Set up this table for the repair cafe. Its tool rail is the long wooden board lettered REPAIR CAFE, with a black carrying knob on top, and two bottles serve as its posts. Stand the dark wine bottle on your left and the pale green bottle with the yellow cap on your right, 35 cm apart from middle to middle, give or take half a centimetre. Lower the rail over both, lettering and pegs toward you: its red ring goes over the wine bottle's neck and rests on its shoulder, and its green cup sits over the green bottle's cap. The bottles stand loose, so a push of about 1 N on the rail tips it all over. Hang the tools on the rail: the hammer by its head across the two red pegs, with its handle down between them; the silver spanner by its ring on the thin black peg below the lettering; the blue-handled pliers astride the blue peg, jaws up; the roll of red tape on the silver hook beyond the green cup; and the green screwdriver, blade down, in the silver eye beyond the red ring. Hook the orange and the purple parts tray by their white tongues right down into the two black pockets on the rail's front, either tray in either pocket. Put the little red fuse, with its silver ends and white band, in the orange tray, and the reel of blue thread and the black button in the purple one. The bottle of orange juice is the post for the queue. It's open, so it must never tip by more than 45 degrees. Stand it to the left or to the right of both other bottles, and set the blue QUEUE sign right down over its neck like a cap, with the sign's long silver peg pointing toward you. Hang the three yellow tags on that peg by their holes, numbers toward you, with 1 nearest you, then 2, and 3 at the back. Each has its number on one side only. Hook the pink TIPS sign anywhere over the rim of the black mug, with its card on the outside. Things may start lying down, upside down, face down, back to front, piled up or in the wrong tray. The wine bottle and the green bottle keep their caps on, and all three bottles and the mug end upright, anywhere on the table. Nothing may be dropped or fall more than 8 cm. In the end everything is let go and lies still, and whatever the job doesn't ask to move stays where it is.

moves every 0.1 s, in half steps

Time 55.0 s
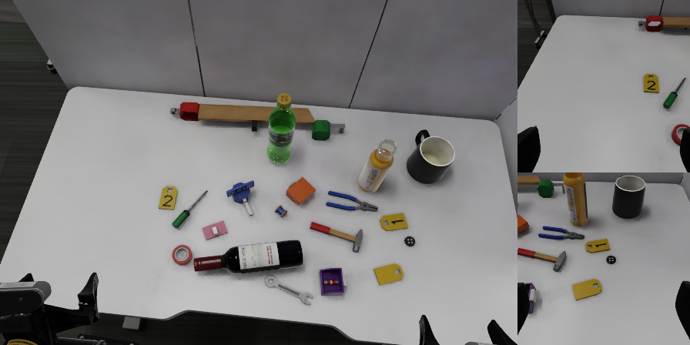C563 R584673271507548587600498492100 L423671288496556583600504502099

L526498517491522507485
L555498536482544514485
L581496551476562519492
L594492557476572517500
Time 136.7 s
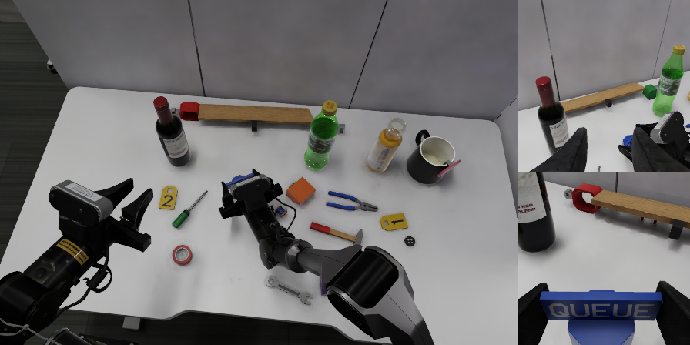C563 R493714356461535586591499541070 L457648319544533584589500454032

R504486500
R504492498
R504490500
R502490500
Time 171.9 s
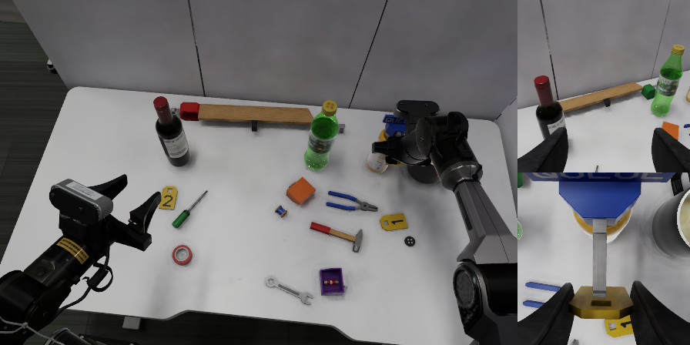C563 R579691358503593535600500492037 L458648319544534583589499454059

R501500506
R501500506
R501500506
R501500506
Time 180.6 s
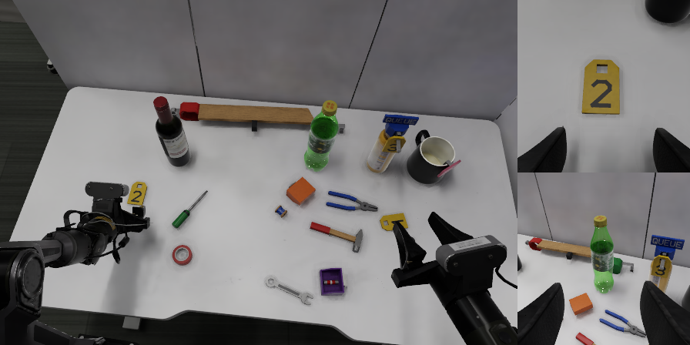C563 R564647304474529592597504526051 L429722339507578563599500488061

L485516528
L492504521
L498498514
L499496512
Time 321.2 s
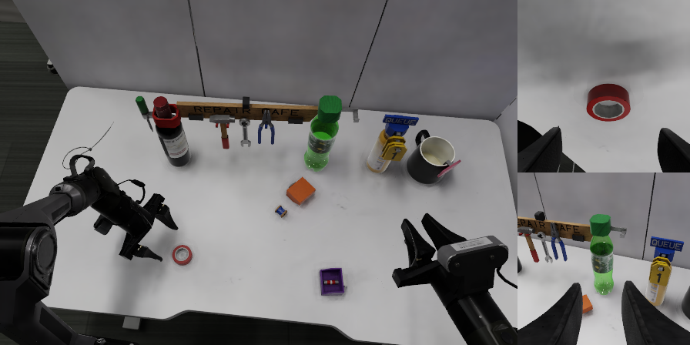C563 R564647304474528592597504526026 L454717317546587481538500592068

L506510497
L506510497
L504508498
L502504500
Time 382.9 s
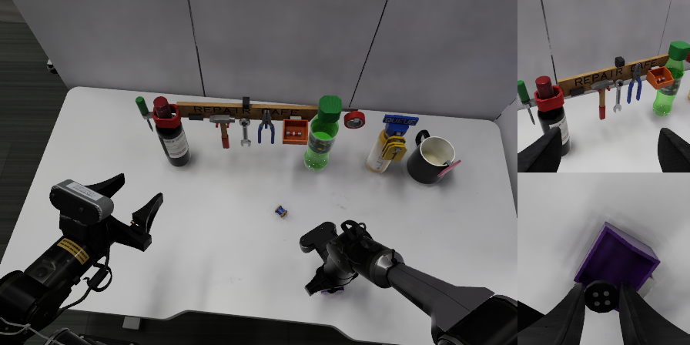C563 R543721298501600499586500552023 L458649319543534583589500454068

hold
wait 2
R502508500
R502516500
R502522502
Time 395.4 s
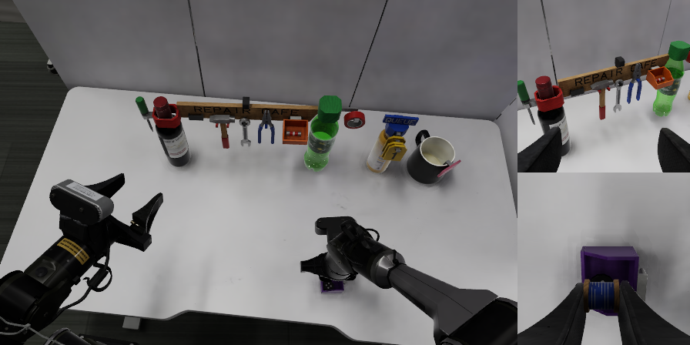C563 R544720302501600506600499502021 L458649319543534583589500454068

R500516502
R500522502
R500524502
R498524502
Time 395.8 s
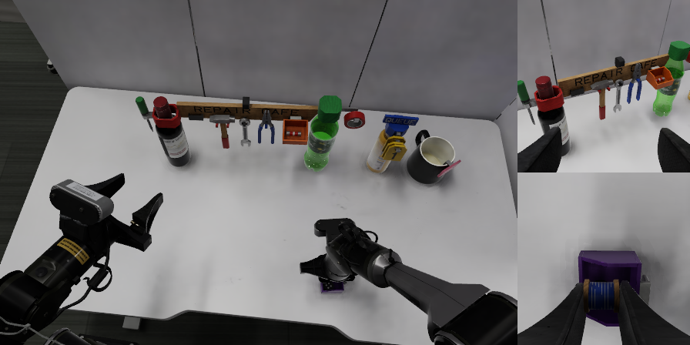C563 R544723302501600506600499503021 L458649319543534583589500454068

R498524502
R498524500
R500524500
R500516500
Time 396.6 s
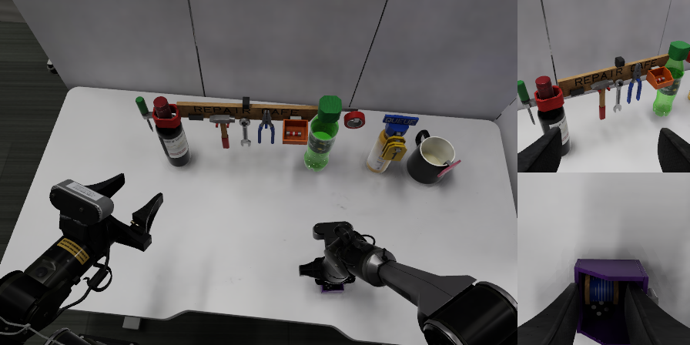C563 R544728303501600506600499504030 L458649319543534583589500454068

hold
hold
hold
hold
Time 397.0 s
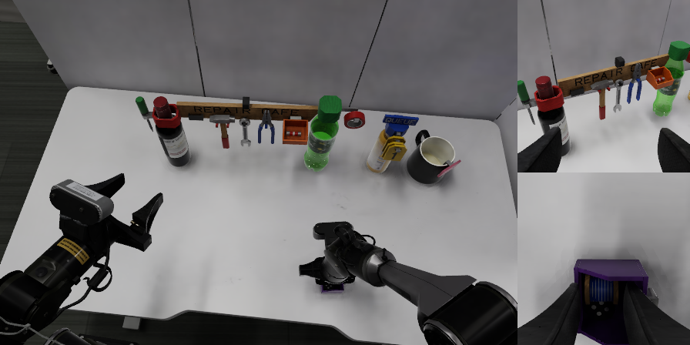C563 R544728303501600506600499503029 L458649319543534583589500454068

R498490498
R498478498
R498470496
R498462498
R498458498
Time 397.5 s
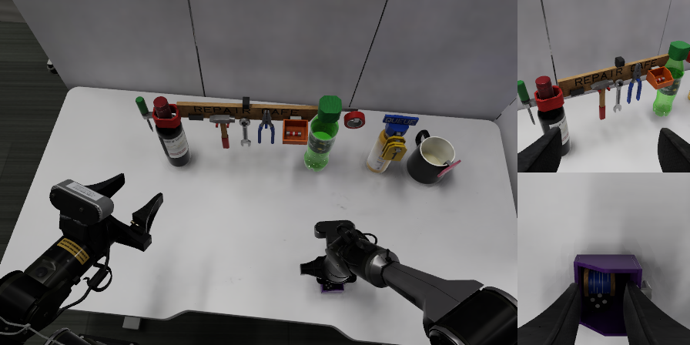C563 R544725302501600507600498502029 L458649319543534583589500454068

R496456498
R496448497
R495442495
R493456495
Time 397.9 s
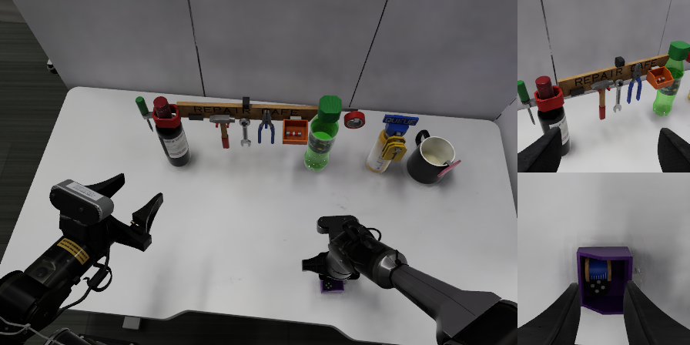C563 R544718303502600507600498501029 L458649319543534583589500454068

R493474495
R493486495
R494488497
R494488497
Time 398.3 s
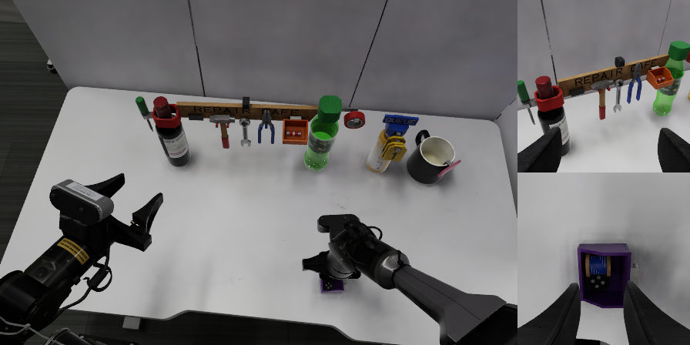C563 R544717302502600507600498501029 L458649319543534583589500454068

R494488497
R494492497
R496494498
hold
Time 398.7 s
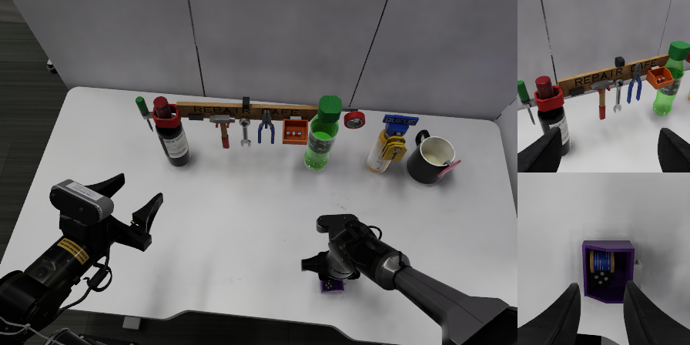C563 R544716302501600507600499502029 L458649319543534583589500454068

hold
hold
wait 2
R506468499512498503500 L497500492503502510500
R510434499525496505500 L492498485504504520500
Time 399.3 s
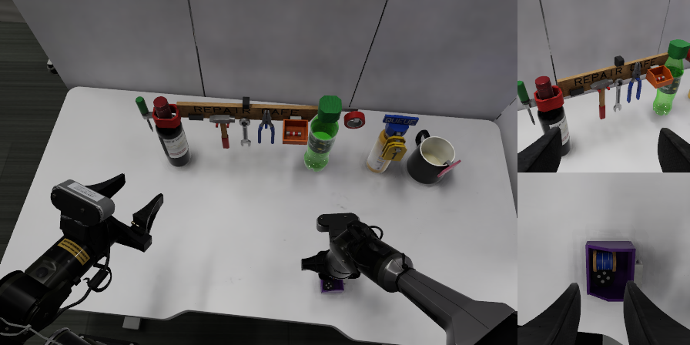C563 R543712302499599511600501503029 L458649318543535583588503453068

R520410498537496506500 L513518505509512527510
R530404496541496503500 L533532524516516532510
R538406497543496503500 L561554537516526532506
R540406499545494503500 L579572539514532531500
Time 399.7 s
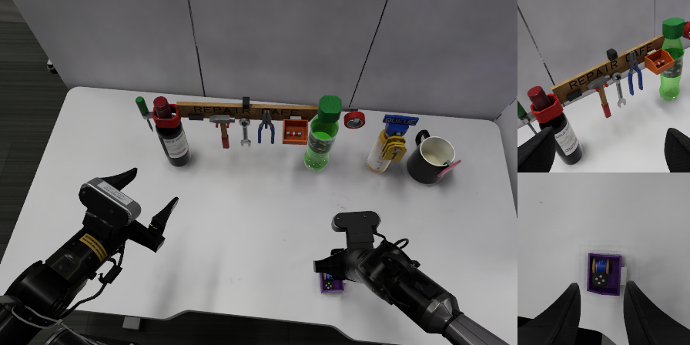C563 R547695302494594534600504507029 L463655322545537581581522445077

R540408501545494505500 L592580529511538527500
R539408503547494504500 L597582520511542523500
R539410505547494504500 L599586506508544517500
R539410507547494504500 L600590494504546514500
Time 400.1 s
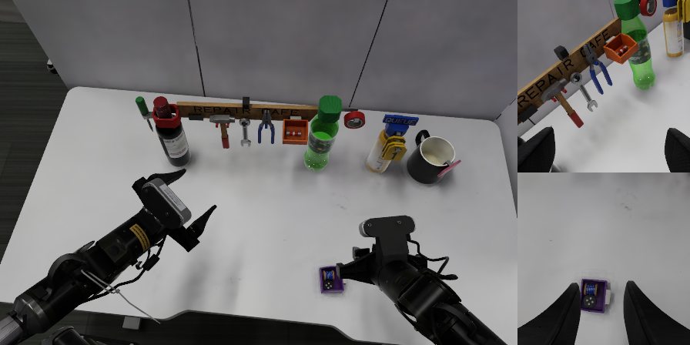C563 R553678302489581557599506512029 L479669326558541571562534430078

R537412508547494506500 L600594480499548508500
R535410508547492506500 L599594470495548505500
R533412510549492506500 L595594456490548499500
R533414510549492504500 L590594449487546495500
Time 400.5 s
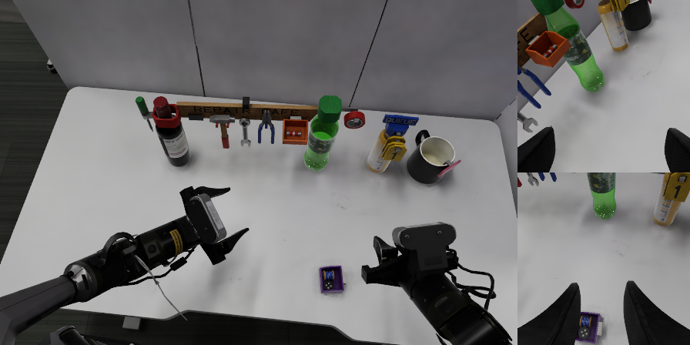C563 R558663303482563576598507517029 L495686322573546551540533414078

R529418511549492504500 L586594441485546490500
R527422511549492504500 L581592436482544488500
R521434510549492506500 L576590430480542484500
R515444508549492506500 L574588429478540483500
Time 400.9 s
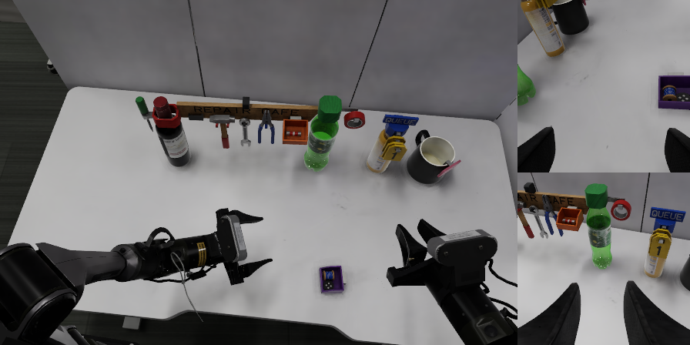C563 R563650304477540589597505523029 L509703312585546527520520404078

R507466507535494504500 L574586431475536479500
R503482508518498502500 L579584434475532475500
R503492506508500501500 L578578448479524478500
R503498506 L576574461482516482500
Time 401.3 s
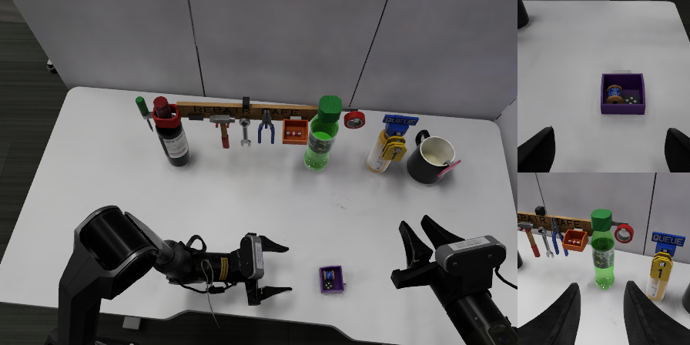C563 R563647304474531592597504526029 L521719302592539505504503400078

R505498505 L570548475490510487500
R505498505 L563528490495504489500
R503498506 L540508499497500492500
L518498502497498494500
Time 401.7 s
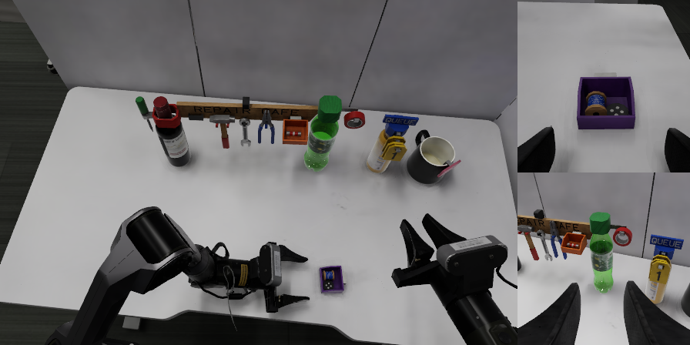C563 R564647304475529592597504525029 L530725299593536500500501400078

L504496503
L502494502
L502494502
L502494502
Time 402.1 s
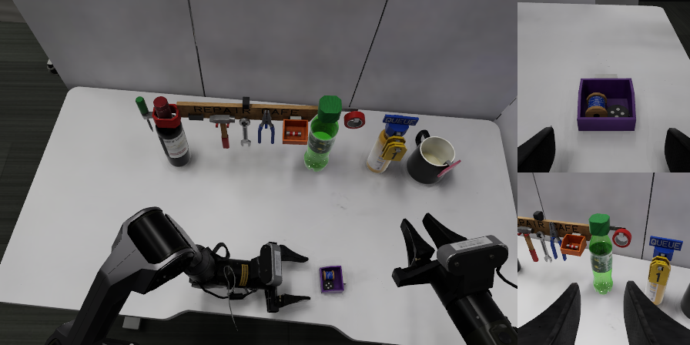C563 R564647304475529592597504525029 L530725300594535501501500400078

L502496502
hold
hold
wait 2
L524508501
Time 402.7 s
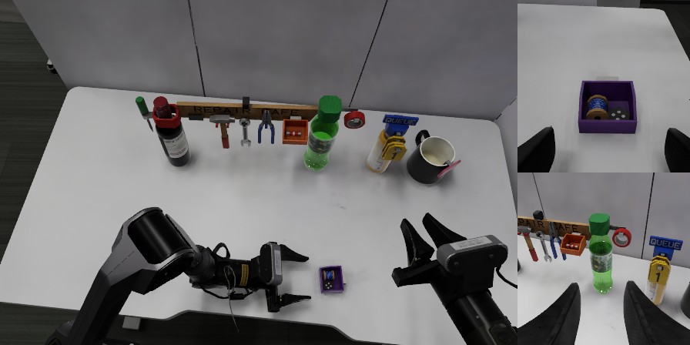C563 R564647305475529592597504525029 L531725300594534501501500400078

L547516502
L557520501
L555526501
L541524503
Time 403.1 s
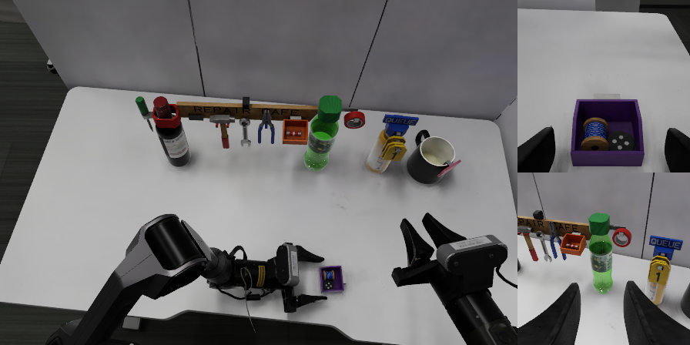C563 R564647305475529592597504525029 L540727300595532501501500400078

L531520502
L523518503
L520516502
L512514503
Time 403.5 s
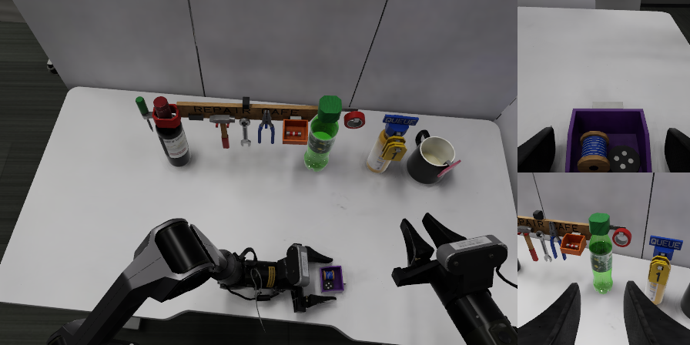C563 R564647305475529592597504525029 L545729300595533501501500400078

L504512502
L498510502
L498508502
L498508502500498504464
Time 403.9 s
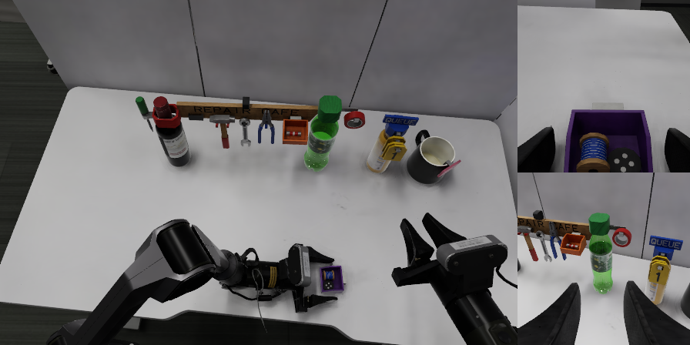C563 R564647305475529592597504525029 L545729300594533501501500400071

L498508502500498504464
L498506500500500502478
L498504500500500502490
L498504500500500502490
L498504500500500502490
L498484500
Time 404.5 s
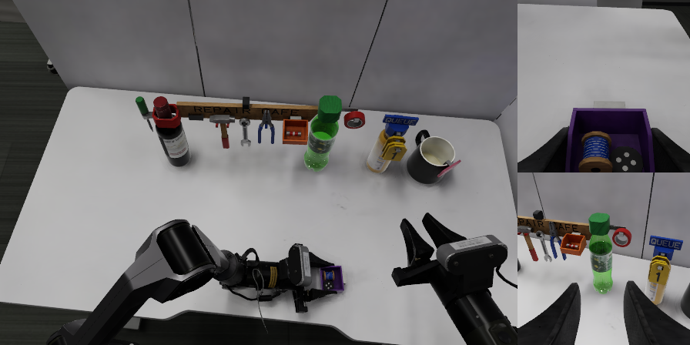C563 R564647305475529592597504525029 L545729300594534502502500400053

L498462498
L496442498
L498422496
L499440494
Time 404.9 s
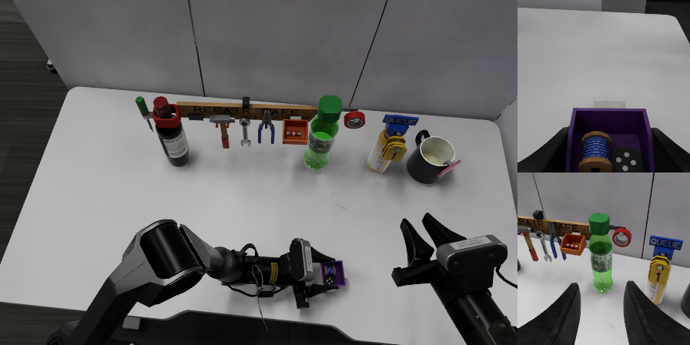C563 R564647305475529592597504525029 L545722302593535503503500400053

L499464492
L499484490
L497490490
L499488490
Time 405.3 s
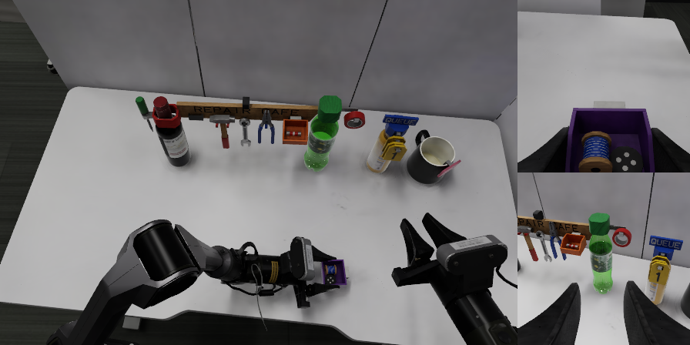C563 R564647305475529592597504525029 L545721301593536503503500400053

L499486492
L499486494
L502490496
L502494498
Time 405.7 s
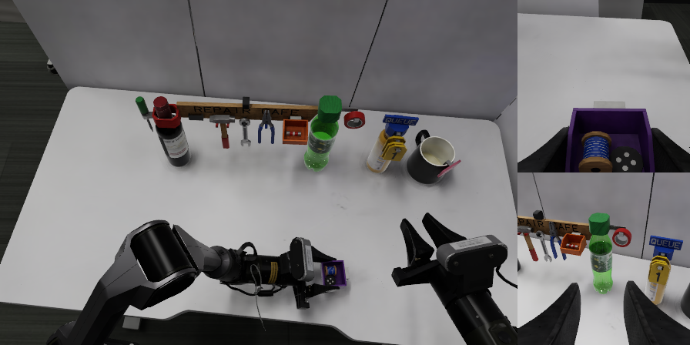C563 R564647305475529592597504525029 L545719301593535502502500400053

L502496498
hold
hold
hold
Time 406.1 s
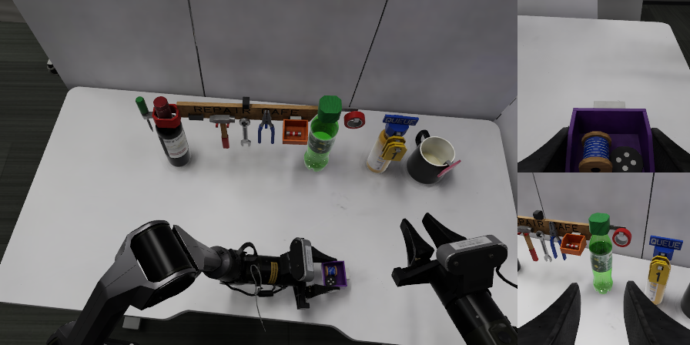C563 R564647305475529592597504525029 L545719300594535502502500400053

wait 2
L485474510500490500490
L472450518500480500490
L452440532500466500490
L439444546500456502490
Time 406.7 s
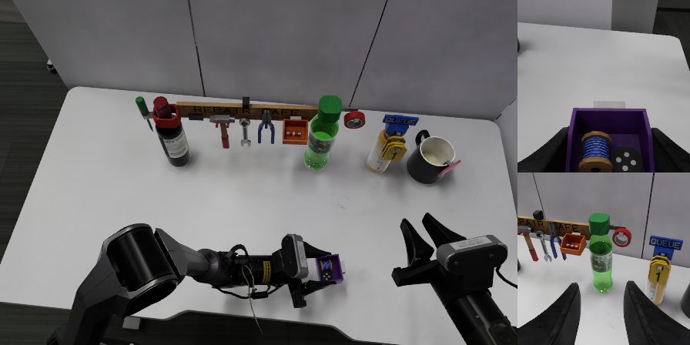C563 R564647305475529592597504525029 L540710302594533512513499401053

L426454555498450504490
L423460560498450504490
L419462564498450504490
L415464565500450504490
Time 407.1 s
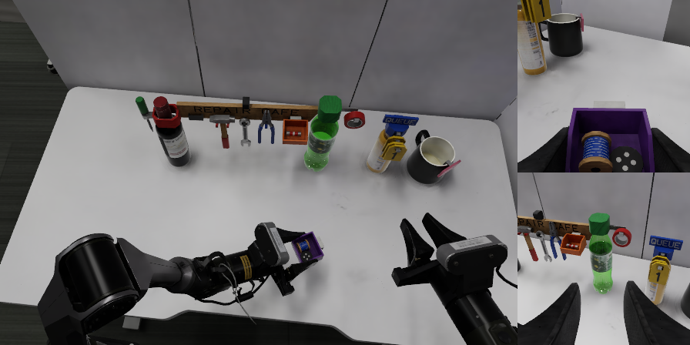C563 R564647305475529592597504525029 L528701311587533536539499408053

L413466567500450504490
L412468571498448504490
L410470573498448504490
L408470576497448504490
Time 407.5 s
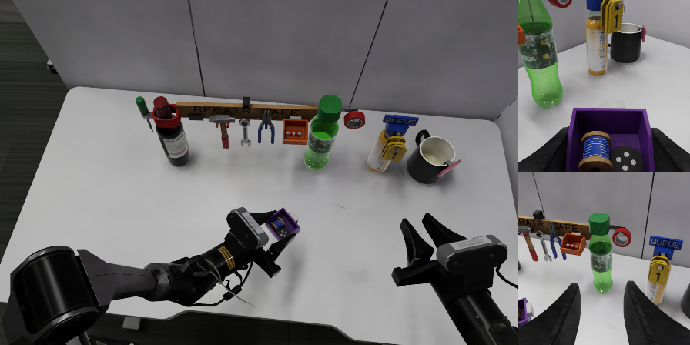C563 R564647305475529592597504525029 L515694321574533559563499422053

L407472578497450504490
L407474580497450504490
L407474582497450504490
L409474582497450504490
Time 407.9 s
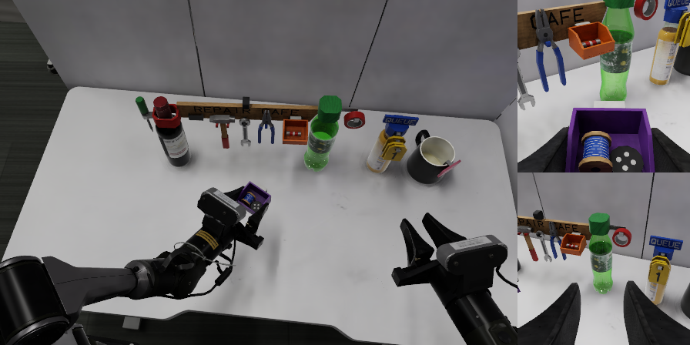C563 R564647305475529592597504525029 L500688333554534577582500442053

L412470585496450502490
L414466589498450502490
L415468593498452502490
L417468595498452500490
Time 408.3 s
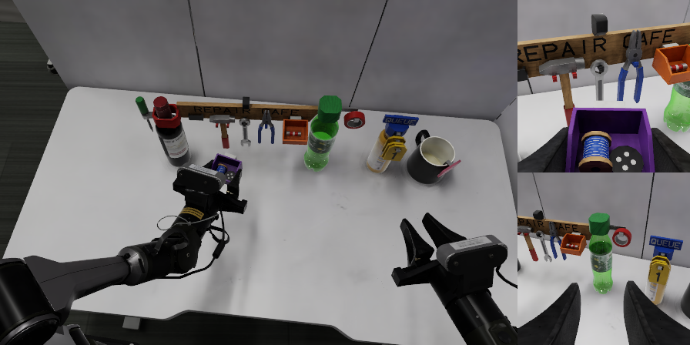C563 R564647305475529592597504525029 L486683348530533589595500468053

L417472599498452500490
L420480602496454500490
L431498599496464502490
L443508592496476502490
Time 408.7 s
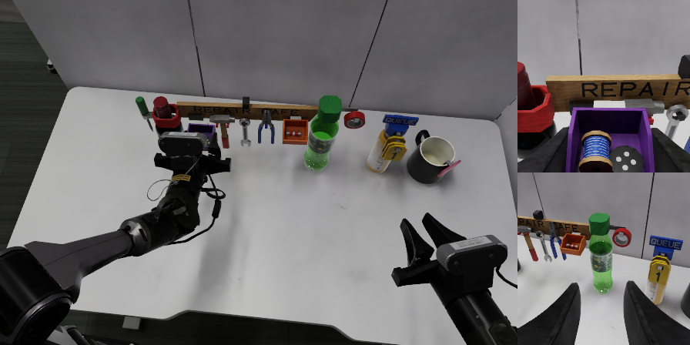C563 R564647305475529592597504525029 L474678364507533594600499492053

L463520575496490502490
L479530561
L495524539
L503516522
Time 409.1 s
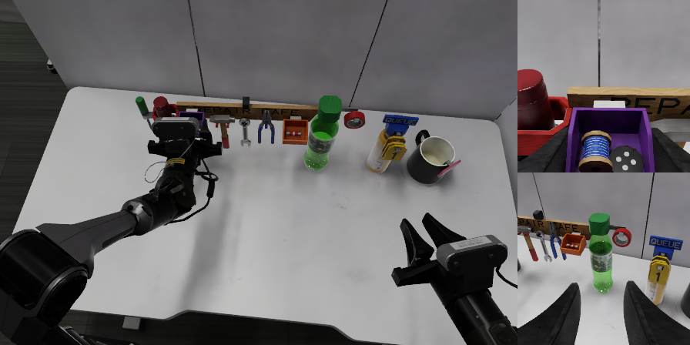C563 R564647305475529592597504525029 L469681372503534594600501496053

L505508511
L503506510
L503506510
L503506510
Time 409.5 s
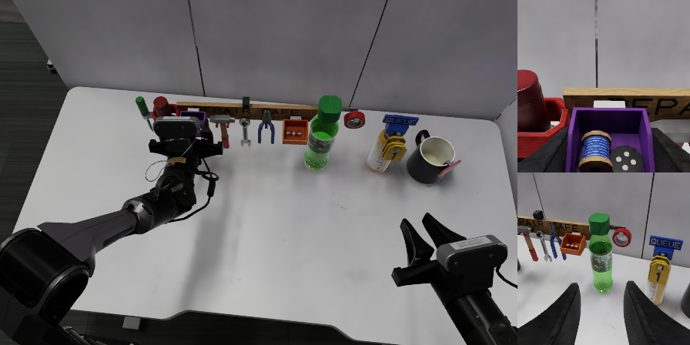C563 R564647305475529592597504525029 L469682373504534594600500495053

L503506506
L502504504
hold
hold
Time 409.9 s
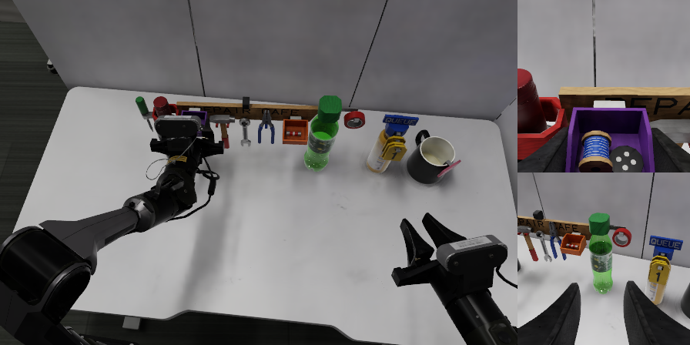C563 R564647305475529592597504525029 L470682373505535594600500495053

hold
hold
L498500500
L496502500
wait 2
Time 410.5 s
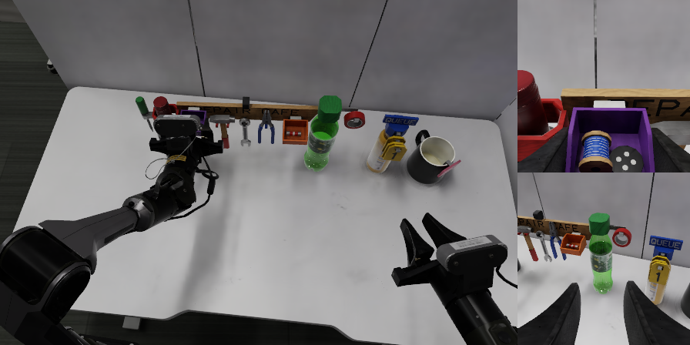C563 R564647305475529592597504525029 L469682373505534594600500495053

L500506502
L501510506
L501510506
L500508504
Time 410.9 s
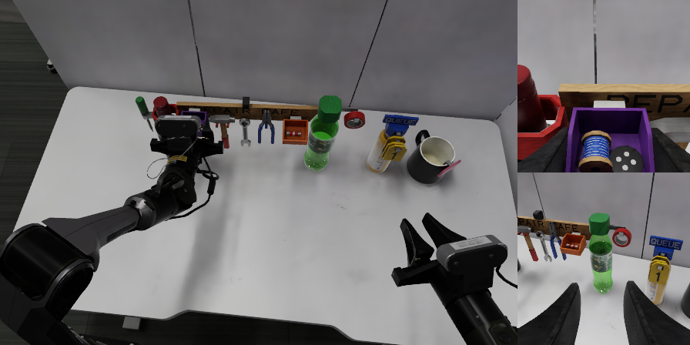C563 R564647305475529592597504525029 L470684374505535594600501495053

L500506502
L498504500
L498506500
L498508500
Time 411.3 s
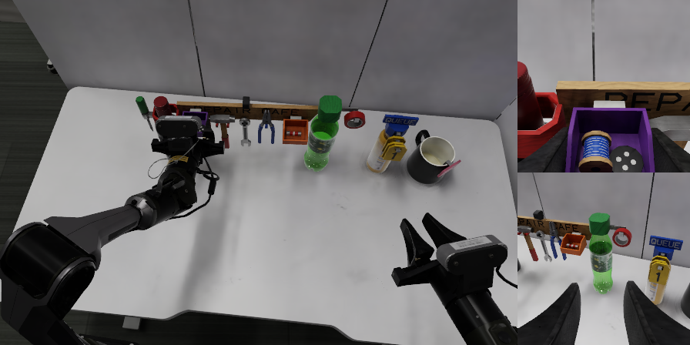C563 R564647305475529592597504525029 L470685374506535593600499494053

L496512500
L496514498
L496514498
L496514497
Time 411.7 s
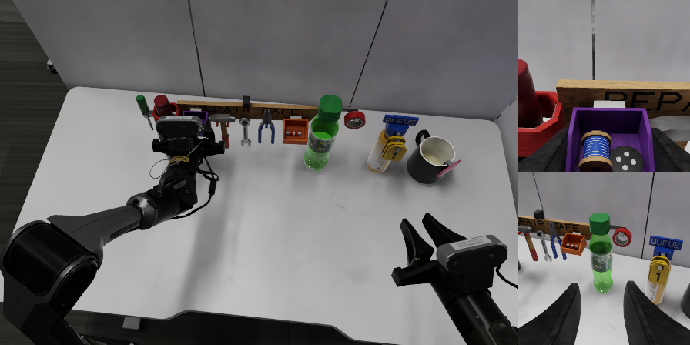C563 R564647305475529592597504525029 L470685375505534594600499495053

L496512497
L496512497
L496512497
L496512497
L496512497
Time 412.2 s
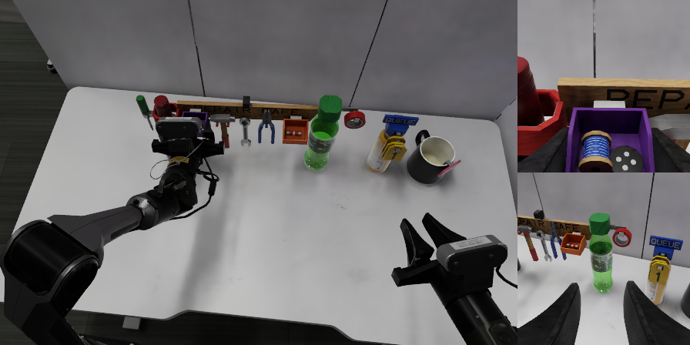C563 R564647305475529592597504525029 L470686374505534594600500495053

L498508496
hold
L500496500
L500494500
L500494500
L500494500
L498494502
L498494502
L500496500
L500496500
hold
L500498500
L502502500
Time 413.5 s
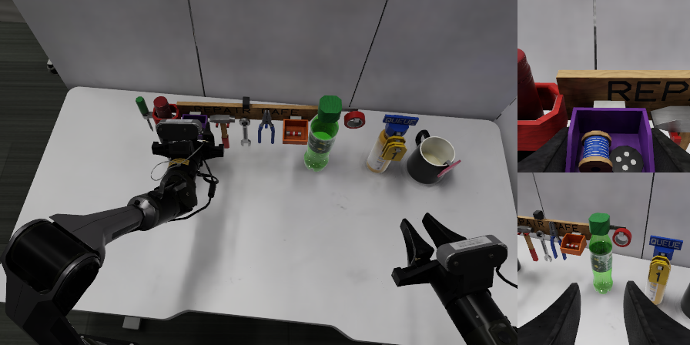C563 R564647305475529592597504525029 L469687374505535594600500495053

L502506500
L502510500
L500508500
L500508500
